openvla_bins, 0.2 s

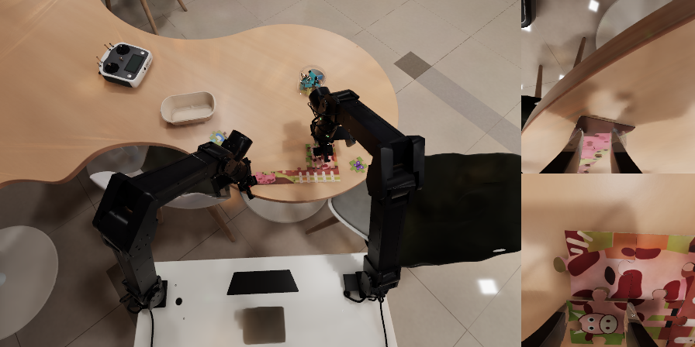R 192 -85 886, 1 39 92, 3 92 -39, 45. L -31 16 850, 33 25 91, -36 -85 37, 23. Camera 805, -1 -39 -92

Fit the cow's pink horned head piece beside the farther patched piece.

127 129 128 128 128 129 114 128 128 128 128 128 128 65
